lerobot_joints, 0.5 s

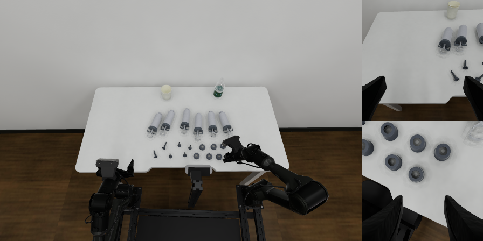R joints 27 65 -23 0 34 0, 181 -214 107, 28 16 -95, 42 -91 -3, 47. L joints -3 1 -28 3 64 -4, 106 306 249, 83 -3 -56, -2 -100 2, 96. Camera -164 45 1079, 50 -1 -87, -1 -100 0
{"right_j1.pos": 26.9, "right_j2.pos": 64.8, "right_j3.pos": -23.3, "right_j4.pos": 0.3, "right_j5.pos": 33.6, "right_j6.pos": 0.3, "right_grip.pos": 49, "left_j1.pos": -3.2, "left_j2.pos": 0.9, "left_j3.pos": -27.9, "left_j4.pos": 3.3, "left_j5.pos": 63.7, "left_j6.pos": -4.5, "left_grip.pos": 100}

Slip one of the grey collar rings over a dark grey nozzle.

{"right_j1.pos": 29.8, "right_j2.pos": 79.7, "right_j3.pos": -27.5, "right_j4.pos": 0.1, "right_j5.pos": 26.6, "right_j6.pos": 0.2, "right_grip.pos": 49, "left_j1.pos": -3.2, "left_j2.pos": 0.9, "left_j3.pos": -27.9, "left_j4.pos": 3.3, "left_j5.pos": 63.7, "left_j6.pos": -4.4, "left_grip.pos": 100}
